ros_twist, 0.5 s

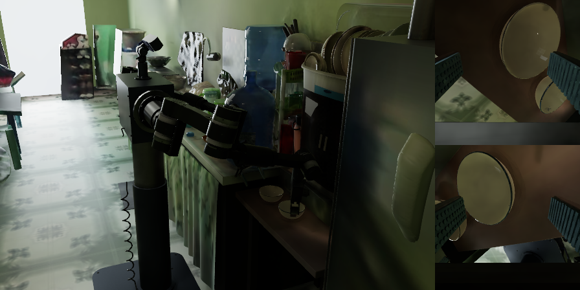R 516 -391 91, 23 45 -86, -43 -75 -50, 83. L 483 -117 90, 37 -31 -87, 74 -47 48, 83. Camera -332 -1656 908, 35 87 -34, 93 -37 0

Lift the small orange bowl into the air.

right_twist: {linear: {x: 0.000, y: 0.000, z: 0.000}, angular: {x: 0.00, y: 0.00, z: 0.00}}
right_gripper: {position: 0.084}
left_twist: {linear: {x: -0.101, y: 0.087, z: 0.061}, angular: {x: -0.04, y: 0.27, z: 0.12}}
left_gripper: {position: 0.084}
